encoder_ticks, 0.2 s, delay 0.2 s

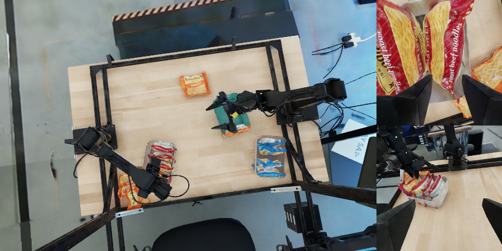R joints -2 71 47 2 -11 7, -18 -54 252, -16 91 -37, 98 10 -18, 79. L joints -45 100 74 -66 0 -17, -216 246 105, 3 3 -100, -88 48 -1, 35. Camera -209 74 1448, 15 -2 -99, -15 -99 0
2020,2857,2583,2069,1921,2124,79,1540,3181,2893,1293,2047,1858,35

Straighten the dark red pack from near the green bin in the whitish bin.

2020,2857,2583,2069,1921,2124,80,1540,3188,2868,1325,2046,1854,34
